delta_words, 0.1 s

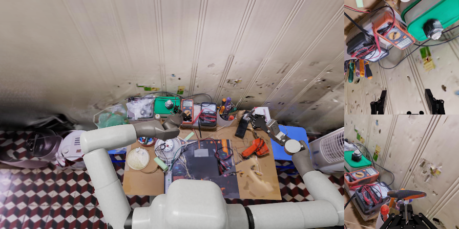R 426 1027 478, -60 23 77, 70 -31 64, 4. L 56 1020 502, 25 72 65, -79 -24 56, 69. Camera 1361, -1 90 43, 100 1 0

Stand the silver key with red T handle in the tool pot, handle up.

R right 1 up 23 away 38 tipnear 2 cw 5 tipleft 12 close 4 L right 0 tipaway 0 open 1
